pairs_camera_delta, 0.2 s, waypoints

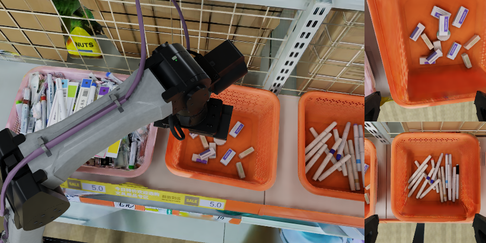R 365 29 533, 5 -9 99, 99 12 -4, 90. L 29 7 663, 13 29 95, 96 19 -19, 89. Camera 803, 0 -37 -93

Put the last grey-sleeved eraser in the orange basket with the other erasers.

R: position x=+0 y=+0 z=+0 | L: position x=-2 y=+1 z=-7 rotation rx=+0.1 ry=+0.2 rz=-0.1 grip=+1
